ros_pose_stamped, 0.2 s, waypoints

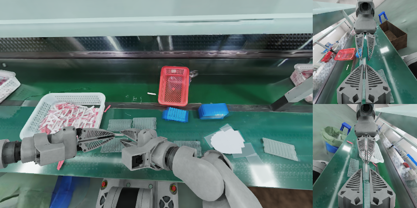R 473 -9 136, 37 74 -56, 83 0 56, 25. L 473 42 140, 38 -75 -55, -83 -1 -56, 6. Camera 332 -165 611, 53 6 -85, 5 -100 -4
right_pose: {position: {x: 0.4727, y: -0.0090, z: 0.1355}, orientation: {x: -0.533, y: -0.703, z: -0.462, w: 0.089}}
right_gripper: {position: 0.0254}
left_pose: {position: {x: 0.4731, y: 0.0424, z: 0.1401}, orientation: {x: 0.535, y: -0.697, z: 0.468, w: 0.090}}
left_gripper: {position: 0.0060}

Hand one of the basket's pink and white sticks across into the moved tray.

right_pose: {position: {x: 0.4748, y: -0.0064, z: 0.1375}, orientation: {x: -0.534, y: -0.703, z: -0.463, w: 0.087}}
right_gripper: {position: 0.0266}
left_pose: {position: {x: 0.4718, y: 0.0415, z: 0.1397}, orientation: {x: 0.534, y: -0.700, z: 0.466, w: 0.090}}
left_gripper: {position: 0.0000}
